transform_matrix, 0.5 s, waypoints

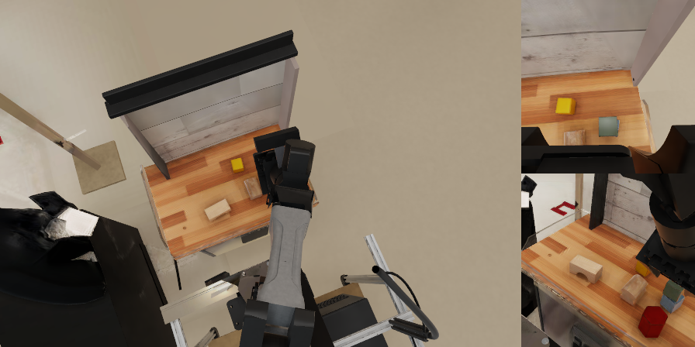R 265 -121 89, 63 -5 -78, -8 -100 -1, 52. Camera 56 1 975, 25 -9 -96, -36 -93 0
matrix: 0.775 -0.084 0.627 0.265 -0.069 -0.996 -0.048 -0.121 0.628 -0.006 -0.778 0.089; gripper: 0.052

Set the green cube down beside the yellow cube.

matrix: 0.768 -0.068 0.637 0.296 -0.055 -0.998 -0.040 -0.126 0.638 -0.004 -0.770 0.054
